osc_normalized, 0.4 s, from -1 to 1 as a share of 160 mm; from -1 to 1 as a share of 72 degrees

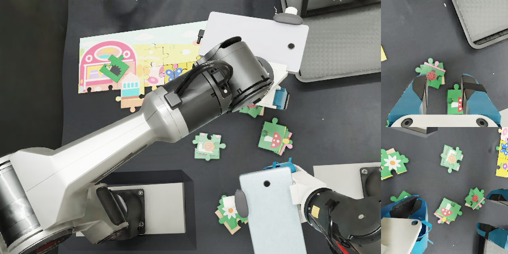R 39 -48 38, 31 35 -88, 93 6 36, 0. L 189 -57 70, 22 -18 -96, -36 -93 9, 53. Camera 1 0 703, 23 14 -96, -9 -98 -16

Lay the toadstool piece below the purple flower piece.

[-0.004, 0.003, -0.002, 0.000, 0.003, -0.002, 1.00, -0.137, -0.063, -0.124, 0.041, 0.034, -0.011, 0.20]
